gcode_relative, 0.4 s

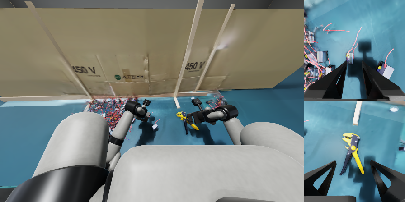R 412 -224 100, 48 14 -86, 28 -96 0, 90. L 442 109 56, 37 -17 -91, -41 -91 0, 39. Base. Camera 64 58 616, 70 0 -71, 0 -100 0

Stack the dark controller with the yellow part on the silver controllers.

T1 G91 G1 X0.0 Y0.0 Z0.0 A0.0 B0.0 C0.0 S90.0
T2 G91 G1 X7.0 Y2.1 Z-4.3 A-0.1 B-0.1 C0.4 S40.7
